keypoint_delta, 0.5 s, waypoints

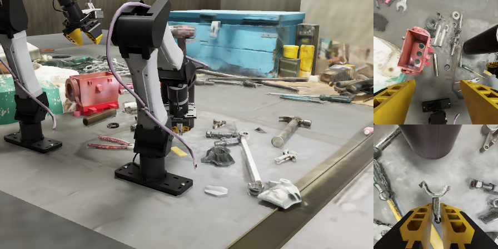R -17 393 1107, 4 88 47, 100 -5 1, 11. L -341 150 1324, 32 91 27, 81 -11 -57, 80. Camera 438, 0 32 95, 100 -1 0

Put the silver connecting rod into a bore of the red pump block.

R458465516421437545395440562 L550568483516454408590507373
